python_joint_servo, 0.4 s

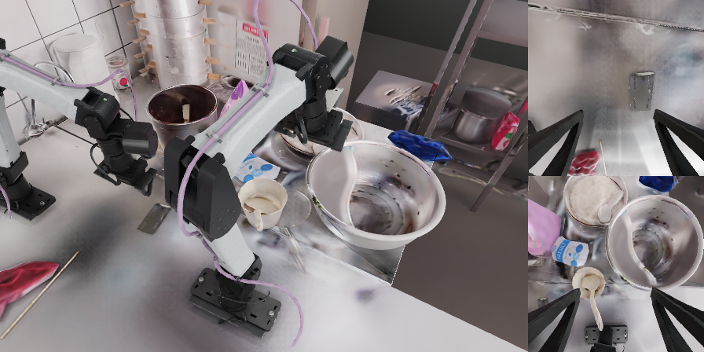R joints -14 75 90 -78 -5 -12, 280 -391 294, 45 -1 -89, -2 -100 1, 90. L joints -71 104 77 -62 -4 -74, 121 30 93, 8 1 -100, 6 -100 0, 90. Camera -309 -545 783, 64 30 -71, 44 -90 2
right.servo_j([-0.238, 1.314, 1.570, -1.361, -0.096, -0.203])
right.gripper.move(0.090)
left.servo_j([-1.232, 1.807, 1.339, -1.083, -0.072, -1.291])
left.gripper.move(0.090)

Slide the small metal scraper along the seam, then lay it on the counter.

left.servo_j([-1.281, 1.931, 1.424, -1.073, -0.021, -1.376])
